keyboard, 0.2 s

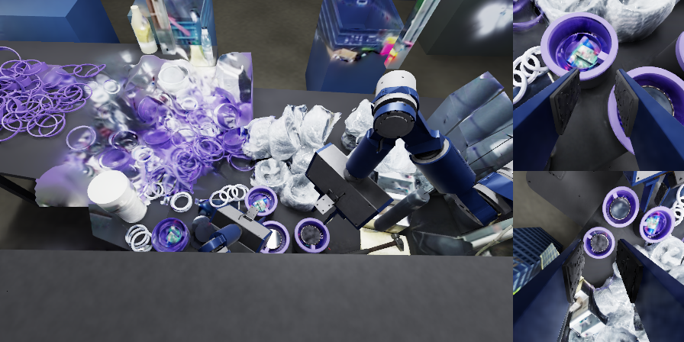R 177 549 213, -6 100 -5, -60 1 80, 32. L 25 756 276, 34 80 50, 84 -2 -54, 33. Base. Head 0 60. Camera 876, 3 86 51, 100 -3 0

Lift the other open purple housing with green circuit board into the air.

R> x1 L> a10 f6 w32 q6
